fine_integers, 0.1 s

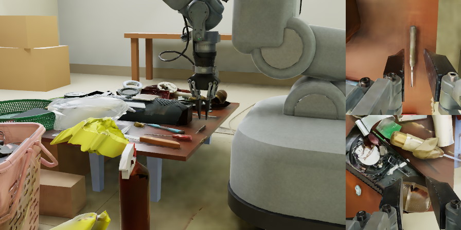R 261 -315 130, 0 -1 -100, -1 -100 1, 25. L 159 7 42, 0 0 -100, -100 4 0, 19. Camera -143 1069 318, 34 -91 -24, -94 -35 0
26075,-31537,13046,31338,-158,-3,2510,15884,743,4152,-21735,22674,17,1909

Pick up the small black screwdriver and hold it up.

26075,-31536,13046,31334,-165,7,2636,15883,767,3433,-21747,22686,14,1866
